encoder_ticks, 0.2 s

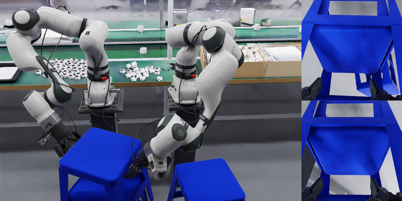R joints 28 -72 130 -103 23 144 -85, -527 75 -66, 25 55 -80, -90 43 1, 89. L joints -100 -69 -134 -140 -54 163 103, -412 316 -68, -29 -57 -77, 90 -44 -1, 89. Camera -1451 34 891, 84 -5 -54, -6 -100 0
2372,1226,3532,877,2307,3690,1077,89,907,1260,524,452,1438,3904,3219,89

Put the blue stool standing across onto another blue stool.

2354,1208,3531,892,2306,3691,1082,89,925,1215,526,460,1441,3924,3212,89
